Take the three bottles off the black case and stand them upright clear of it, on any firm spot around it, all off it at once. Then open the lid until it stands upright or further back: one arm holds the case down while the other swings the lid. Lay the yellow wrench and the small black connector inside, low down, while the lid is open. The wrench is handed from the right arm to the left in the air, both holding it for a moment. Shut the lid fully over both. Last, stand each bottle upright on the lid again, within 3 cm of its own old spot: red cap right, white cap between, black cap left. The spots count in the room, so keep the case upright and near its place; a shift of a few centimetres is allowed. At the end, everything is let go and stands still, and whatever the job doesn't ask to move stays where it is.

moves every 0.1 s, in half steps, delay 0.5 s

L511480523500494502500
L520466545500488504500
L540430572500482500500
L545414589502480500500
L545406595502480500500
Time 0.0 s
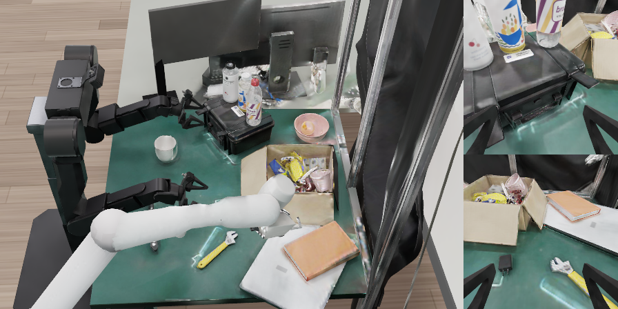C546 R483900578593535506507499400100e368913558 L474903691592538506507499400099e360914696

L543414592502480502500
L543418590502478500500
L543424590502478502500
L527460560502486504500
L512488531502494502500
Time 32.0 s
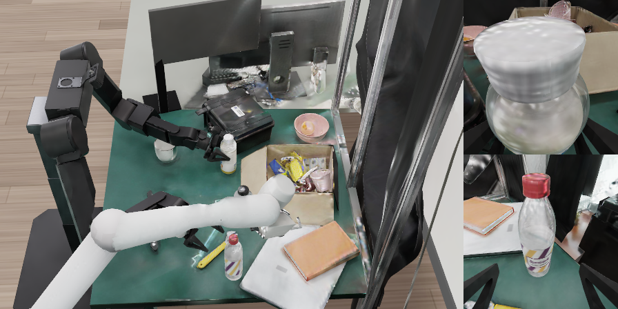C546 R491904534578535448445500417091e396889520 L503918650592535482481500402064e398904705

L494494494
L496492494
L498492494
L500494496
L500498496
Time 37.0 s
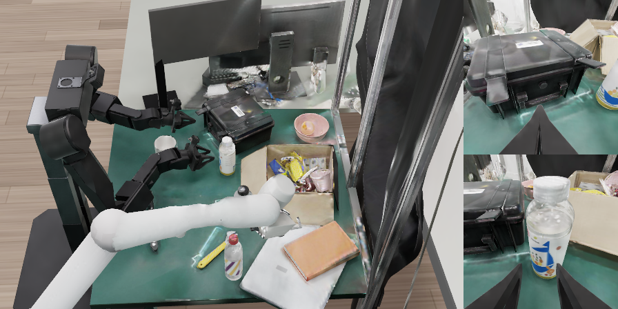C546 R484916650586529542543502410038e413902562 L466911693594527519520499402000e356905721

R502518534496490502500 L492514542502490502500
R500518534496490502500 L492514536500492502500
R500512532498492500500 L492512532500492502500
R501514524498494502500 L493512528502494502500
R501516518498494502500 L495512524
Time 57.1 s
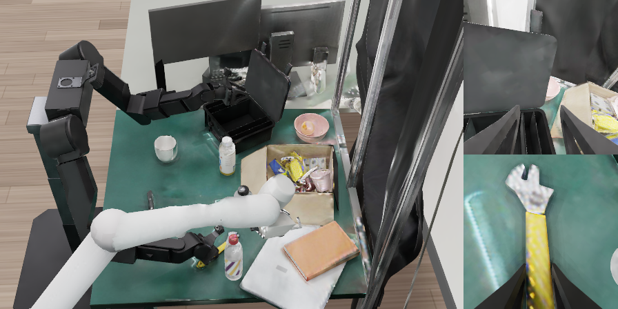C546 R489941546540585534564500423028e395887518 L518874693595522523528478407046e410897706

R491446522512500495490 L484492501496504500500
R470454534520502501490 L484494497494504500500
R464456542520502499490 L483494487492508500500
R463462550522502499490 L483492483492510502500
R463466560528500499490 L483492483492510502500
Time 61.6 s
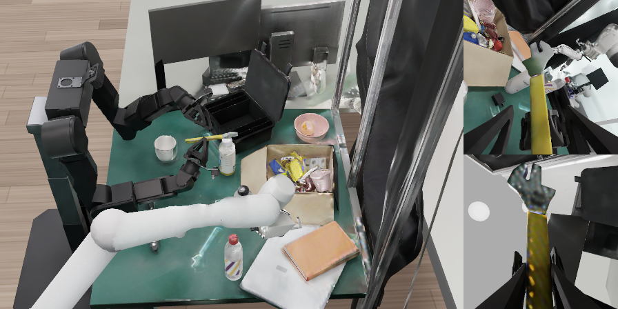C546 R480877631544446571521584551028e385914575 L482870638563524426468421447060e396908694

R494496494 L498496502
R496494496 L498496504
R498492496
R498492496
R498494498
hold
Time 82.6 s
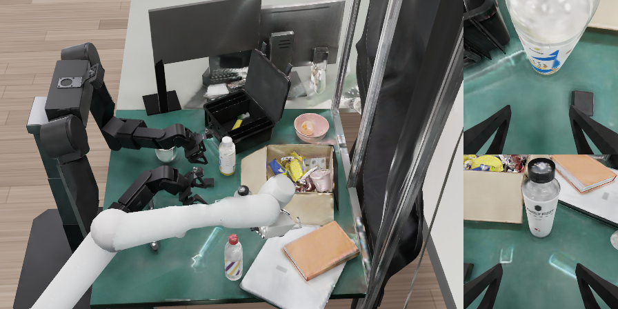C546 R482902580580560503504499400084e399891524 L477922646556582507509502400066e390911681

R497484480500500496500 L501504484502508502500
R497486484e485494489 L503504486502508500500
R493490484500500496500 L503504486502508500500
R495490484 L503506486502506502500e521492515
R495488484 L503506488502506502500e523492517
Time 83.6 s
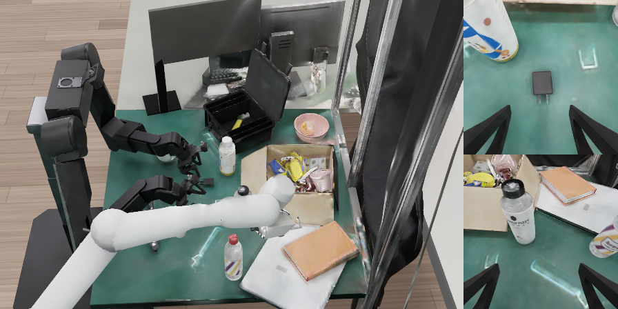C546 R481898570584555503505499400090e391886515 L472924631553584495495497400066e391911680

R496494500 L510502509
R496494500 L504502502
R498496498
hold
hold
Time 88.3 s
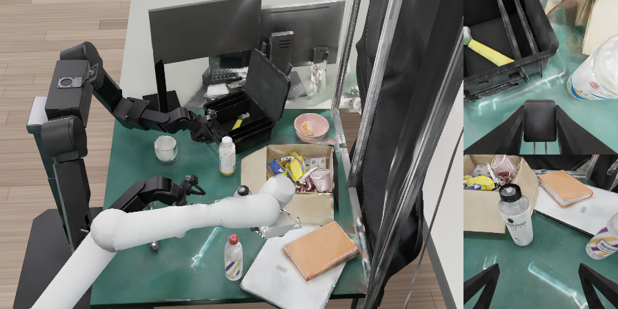C546 R481896568585553504505499400090e390885514 L485913669564576513519501402034e400903707

L563484561500488494490
L544486548500490496490
L542490544500490496490
L548492547500492496490
L559486561500488496490
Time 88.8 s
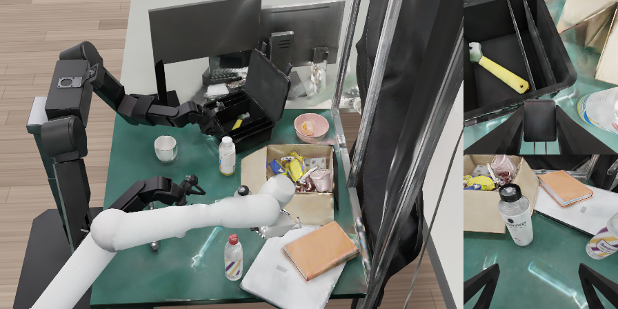C546 R481896568585553504505499400090e390885514 L494911679566573517524501403034e403900709

L542486548500490496490
L540490546498490496490
L548494549498492496490
L559486561500488496490
L542484546500490496490
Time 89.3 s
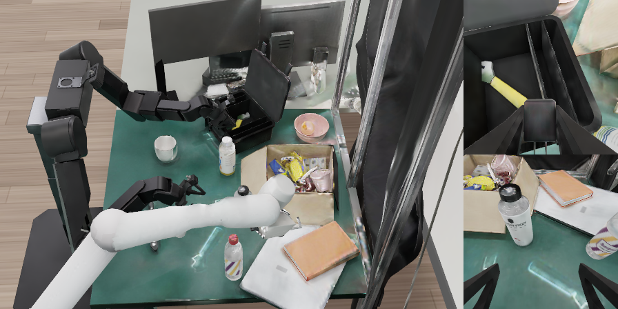C546 R481896568585553504505499400090e390885514 L506910689568571521529501404034e408896711

L536506542496492504490
L540530542491492512490
L545528554493488512490
L530540532491490518490
L509564511487494527490
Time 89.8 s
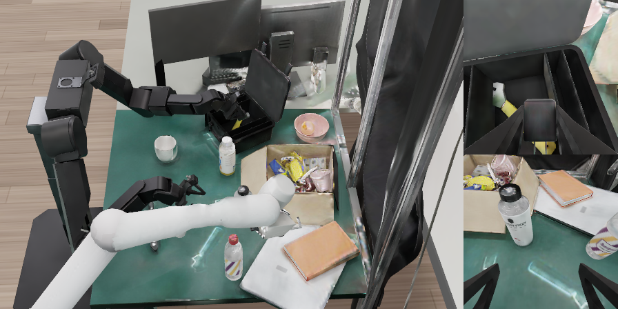C546 R481896568585553504505499400090e390885514 L517908700569568526535501406034e414891712

L502562496487498525490
L505558488491498516490
L509558488492498508490
L507552486492498508490
L503542490496496506490
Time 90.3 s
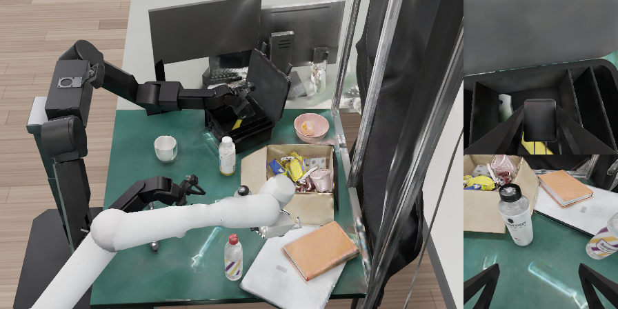C546 R481896568585553504505499400090e390885514 L524917711557578525539501408034e421886712

L507526490
L509518484
L509514482
L509504484
L507500486
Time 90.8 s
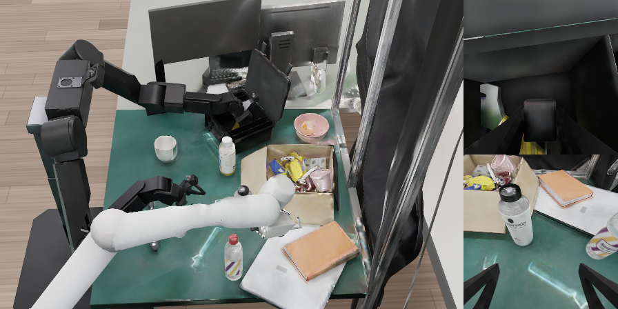C546 R481896568585553504505499400090e390885514 L523932711549584523540502408034e424884710

L507500486496498500514
L507498486496498500513
L505498486496498500510
L509494484
L509464488
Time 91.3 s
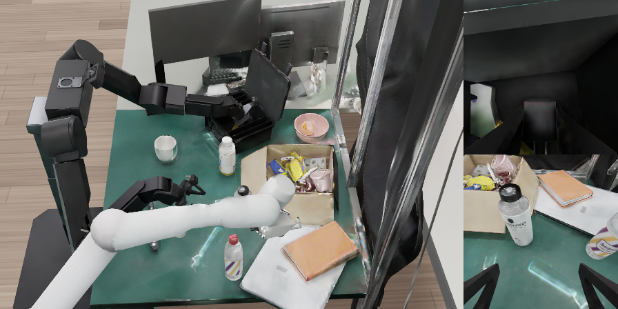C546 R481896568585553504505499400090e390885514 L524936711549584523540502408034e425884708

L504438494
L510406501507502484500
L512386507511502475500e477514519
L503398512514502469500e469522518
L492424508512500469500
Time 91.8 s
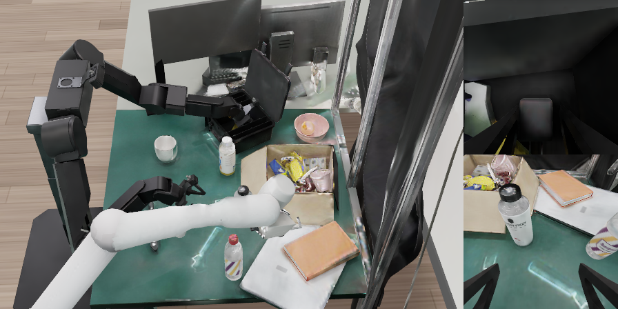C546 R481896568585553504505499400090e390885514 L523936710546586521541500409045e425884708

L481454511513500477500
L487460511511500481500
L489478511509500488500
L489498509
L485512511
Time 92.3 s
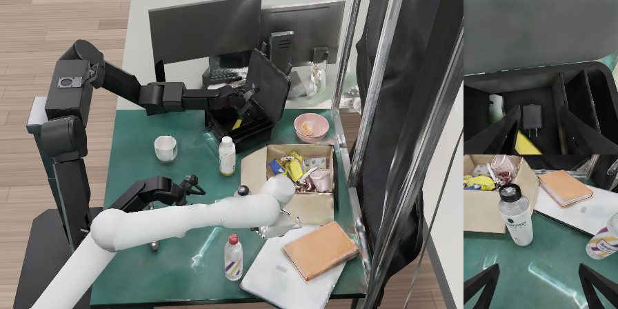C546 R481896568585553504505499400090e390885514 L527912708562574526540498408045e424885709

L485516511
L487514511
L487512511
L489510509
L496504504
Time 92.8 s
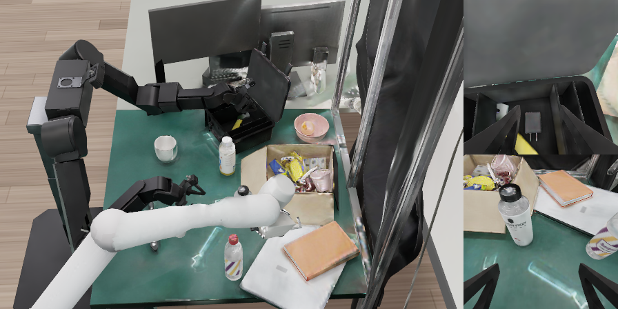C546 R481896568585553504505499400090e390885514 L527905708569567528540498408045e421887710

hold
hold
hold
L509474511500498498500e508494498
L534410538504496492500e530476492
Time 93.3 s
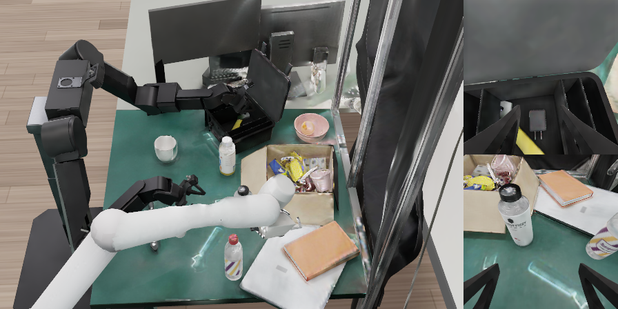C546 R481896568585553504505499400090e390885514 L525907709568567530540499408045e420887711

L558334569503490486500e557452483
L571272588497484482500e586426472
L556274575493484486500e590416463
L529338554488486493500e570430462
L515418527488492499500e544454470
L510478501490500503500e521480481
L509506486494502504500
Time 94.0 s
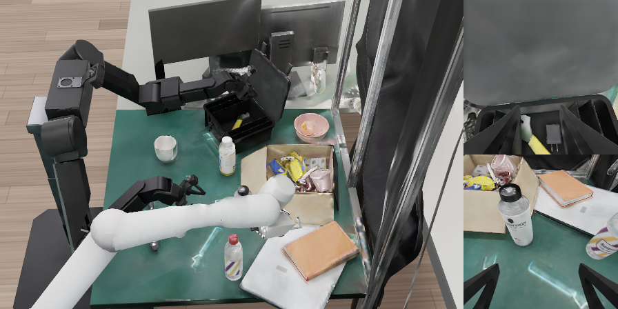C546 R481896568585553504505499400090e390885514 L532880724570560539545505411045e425883710

L509506482
L509504482
L509504484
L509504484
L507500486
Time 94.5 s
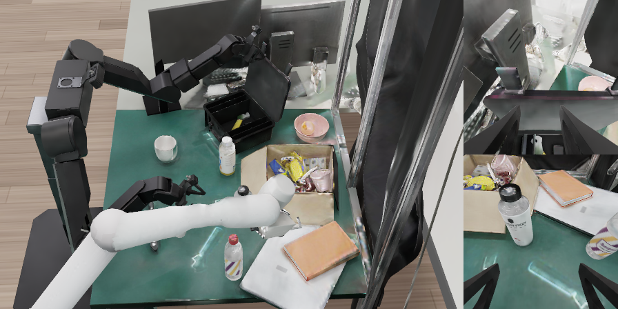C546 R481896568585553504505499400090e390885514 L534857734568560542552501415045e436872706

L504494494
L502490500
L502494500
hold
hold
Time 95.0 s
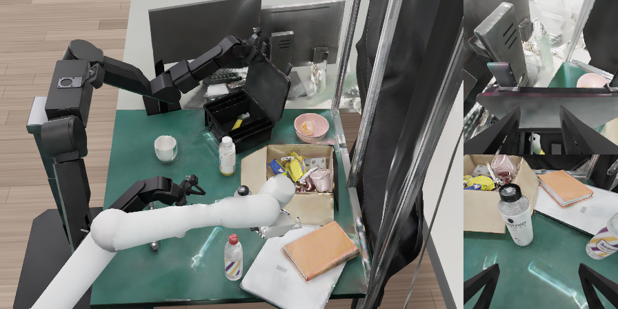C546 R481896568585553504505499400090e390885514 L535859732568561541551500414045e436872705

hold
hold
L525500515500500500483
L552500531500500500483
L543502528498500502490
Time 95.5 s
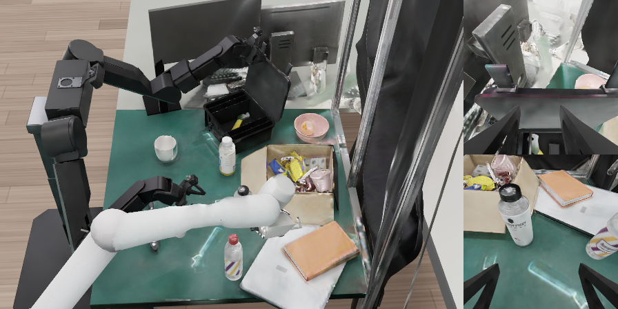C546 R481896568585553504505499400090e390885514 L535858732568561541551500414045e438870705

L538512532498500504480
L548524545500500504480
L544526548498498508490
L518536537498496506500
L499560522
L480576507498498506500
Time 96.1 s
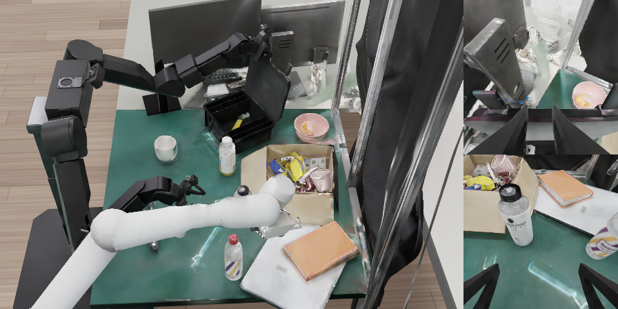C546 R481896568585553504505499400090e390885514 L545856734571558540550499414018e442862705

L466580498498500508500
L449552485
L437512477
L430516468
L430514464
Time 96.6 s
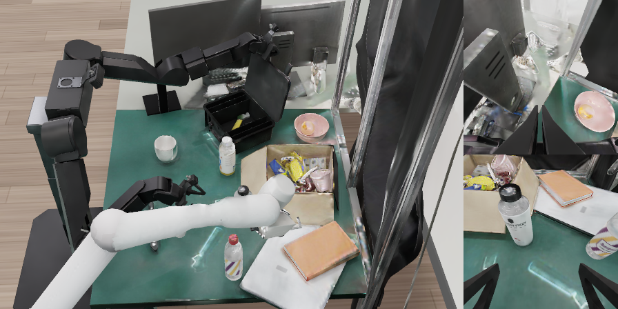C546 R481896568585553504505499400090e390885514 L551862739569560540551499414004e444856707

L428522462
L428530462
L436534467
L436542465
L432548462
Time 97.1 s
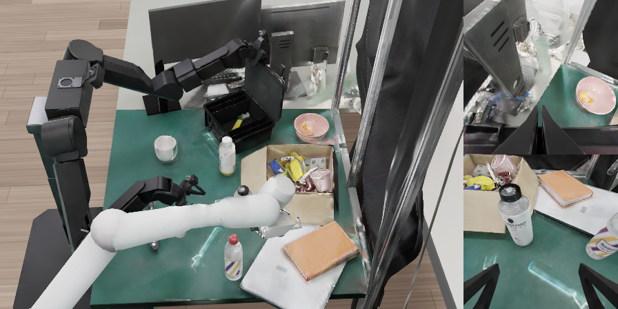C546 R481896568585553504505499400090e390885514 L538864733569561540551498414004e437871704

L430552460
L432560460
L432568460
L434570460500500506500
L436578463500500508500e434560464
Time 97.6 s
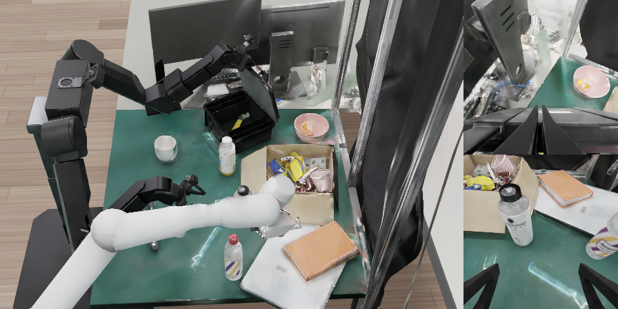C546 R481896568585553504505499400090e390885514 L524864725570559540551498414004e428884701

L438584463500502508500
L442578465498502506500
L445568473
L451556473
L454558470
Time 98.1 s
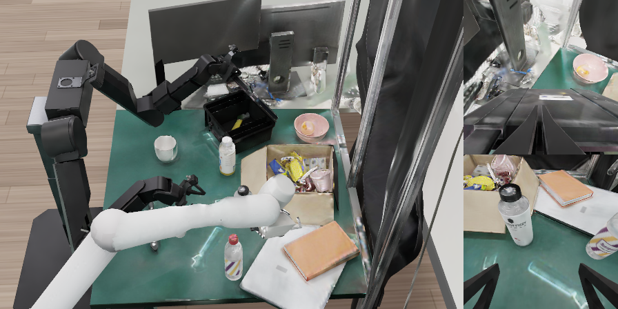C546 R481896568585553504505499400090e390885514 L510872717570558542552499415004e417895695

L458570470
L463570476
L467568478
L475548481e461514512
L483542483e471508520
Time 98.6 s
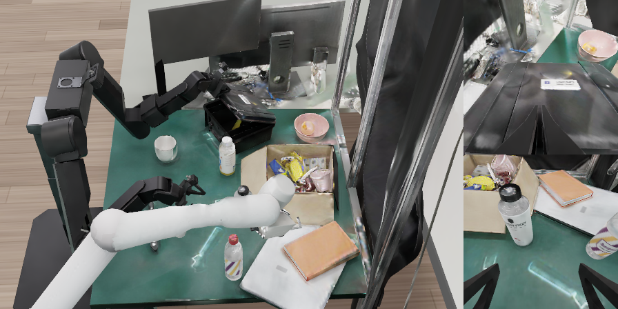C546 R481896568585553504505499400090e390885514 L500888711568561541552499415004e405904690

L488536491504504502500
L484542505504502504500
L484544503502502506500
L484540503502502506500
L486534501e481504523
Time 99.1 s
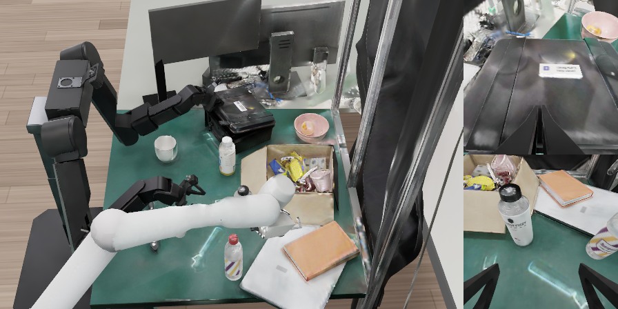C546 R481896568585553504505499400090e390885514 L495900705569560540552497414004e394910686

L486532503e481502525
L486532503506502506500
L486534501
L486530499
L486526499
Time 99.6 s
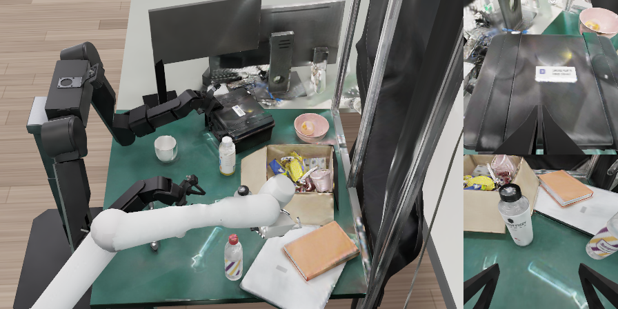C546 R481896568585553504505499400090e390885514 L494905705569560539552496415004e392910687

L488520497e485502515
L490518497e487502515
L490516501
L488516505
L490514503
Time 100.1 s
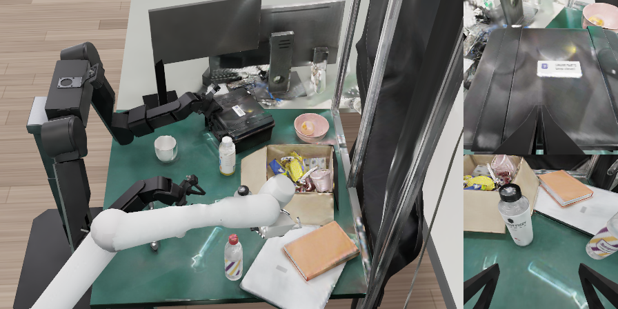C546 R481896568585553504505499400090e390885514 L493908706569560541552498415004e390911689

L496506500
hold
hold
hold
hold
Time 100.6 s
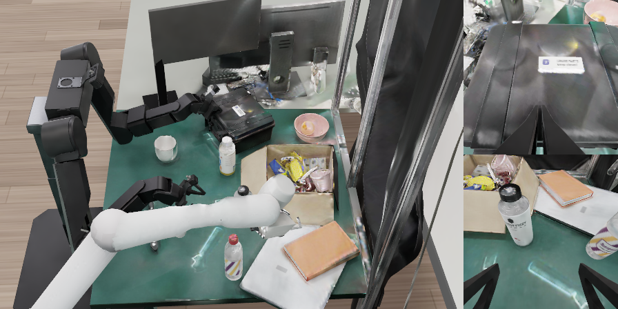C546 R481896568585553504505499400090e390885514 L492910705568561541552499414004e390911690

L499476490500504498500
L497450480500506496500
L496458454503514490522
L498468432503520482522
L488494423501522486514
L486506421501522488520e466510494
L490502415499522486519e472508495
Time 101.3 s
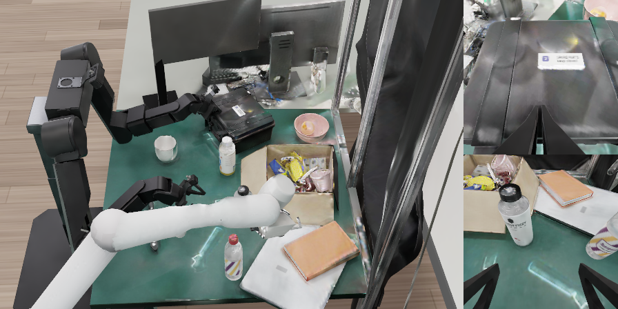C546 R481896568585553504505499400090e390885514 L491909704567563539550500413004e388911691

L492498421501522486511
L488500427501522488520
L488500423501522488519
L490500425501520488512
L490500423501522488520
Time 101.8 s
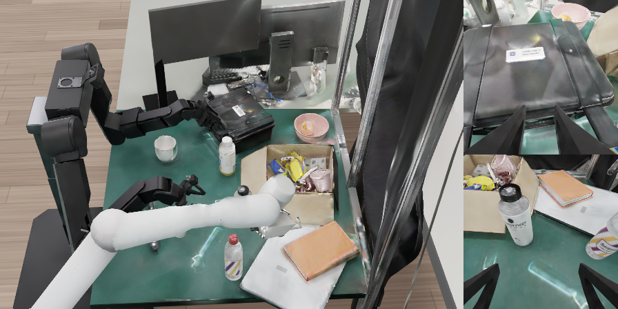C546 R481896568585553504505499400090e390885514 L490907687581553527533498405041e383912691

L490500419499522488519e488502499
L490502425499520490511e492502500
L493500452500514492500
L496502470500508494518
L496502468500508494518
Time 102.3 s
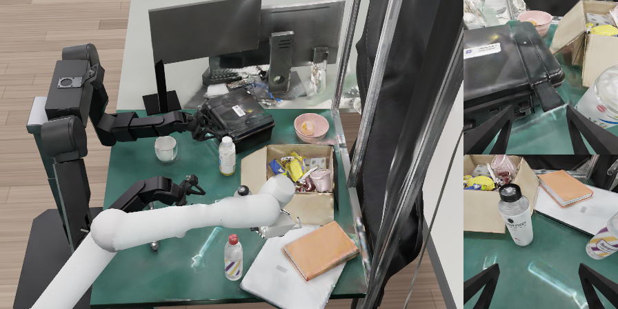C546 R481896568585553504505499400090e390885514 L488909671589544513514500401067e377914690

L496502464500510496511
L496506470500508498500e502498506
L497506476500506498500e504498508
L499504482502506496500
L501502488502504496500
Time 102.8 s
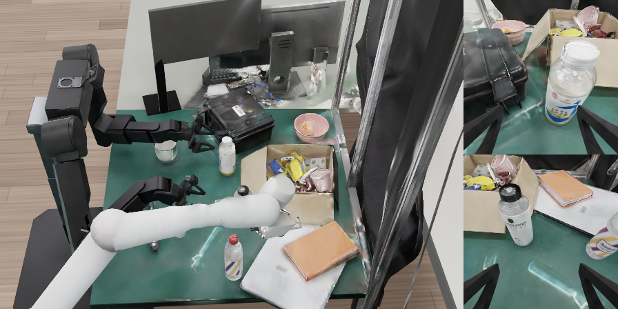C546 R481896568585553504505499400090e390885514 L486909659593536501502498400093e375914690

L499502484502504498500
L499504484502506498500
L499504488
L498504496
hold
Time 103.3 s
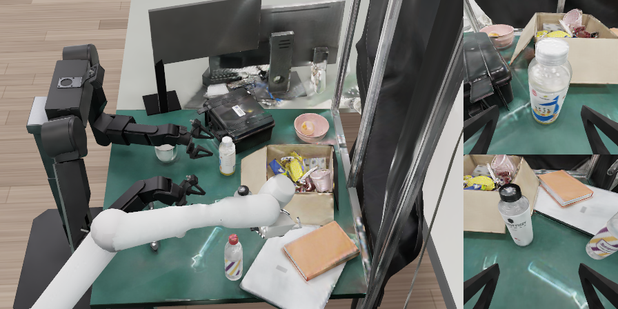C546 R481896568585553504505499400090e390885514 L485910653594534496497499400094e375914690

hold
hold
L524512497
L548524495
L568526494
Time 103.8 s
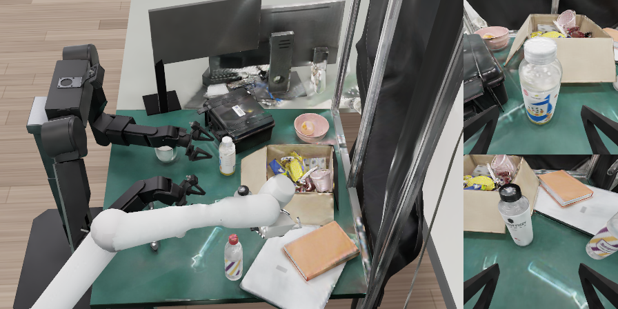C546 R481896568585553504505499400090e390885514 L485910650594533494494499400094e376914690

L582506496
L576498494
L566502493
L542496494e542488498
L524488495e528492503
L515478491500502496460
